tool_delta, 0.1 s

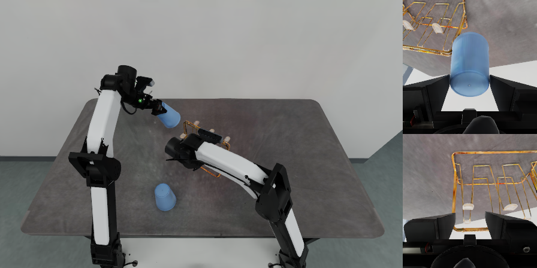R 35 656 434, 39 71 58, -82 -3 58, 49. L -171 566 594, 51 77 39, -77 21 60, 60. Camera 823, 0 78 63, 100 0 0

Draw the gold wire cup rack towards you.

R500498506501499499499 L501500505502501500460
